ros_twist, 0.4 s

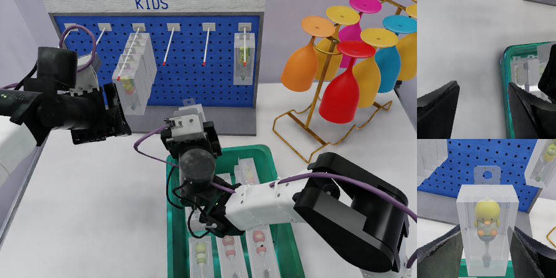R 376 61 204, 99 9 11, 7 -99 15, 48. L 338 227 239, 67 -19 -72, 1 -96 27, 59. Camera -122 -4 751, 65 5 -76, 2 -100 -4

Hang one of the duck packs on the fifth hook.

right_twist: {linear: {x: 0.040, y: -0.002, z: 0.000}, angular: {x: 0.02, y: -0.03, z: -0.04}}
right_gripper: {position: 0.035}
left_twist: {linear: {x: 0.000, y: 0.000, z: 0.000}, angular: {x: 0.00, y: 0.00, z: 0.00}}
left_gripper: {position: 0.059}
